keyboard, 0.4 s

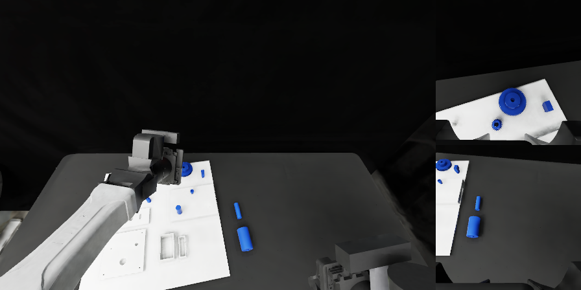R 218 457 41, -12 72 68, 99 0 17, 49. L -138 527 328, 11 67 73, 99 -1 -15, 48. Camera 621, 1 76 65, 100 -2 0

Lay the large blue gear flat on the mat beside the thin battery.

R> x1 L> d4 f9 w8 e1
